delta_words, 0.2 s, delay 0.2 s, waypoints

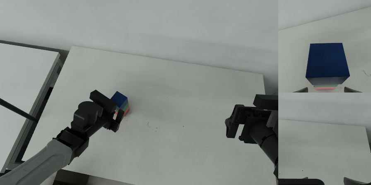R 305 535 146, 5 65 76, 100 0 -7, 74. L -105 693 234, 48 54 69, 82 -1 -57, 74. Camera 767, 0 90 43, 100 1 0

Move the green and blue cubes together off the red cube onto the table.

R right 61 up 3 near 25 tipnear 3 cw 7 open 1 L right 18 down 1 away 29 tipaway 3 ccw 1 tipright 2 open 1
